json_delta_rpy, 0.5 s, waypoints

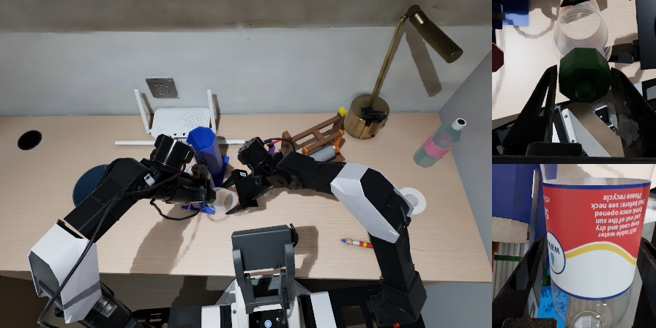R 285 72 117, -8 76 -64, -98 -18 -9, 61. L 272 112 207, 19 -40 -90, -19 -91 37, 36. Camera 1 15 851, 47 -1 -88, -12 -99 -5

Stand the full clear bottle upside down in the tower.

{"right": {"position": {"x": 0.8, "y": -0.3, "z": 0.4}, "rotation": {"roll": 0.3, "pitch": -0.2, "yaw": 0.5}, "grip": 0.40}, "left": {"position": {"x": -0.5, "y": -2.8, "z": -8.4}, "rotation": {"roll": 3.2, "pitch": -3.6, "yaw": -11.7}, "grip": 0.16}}
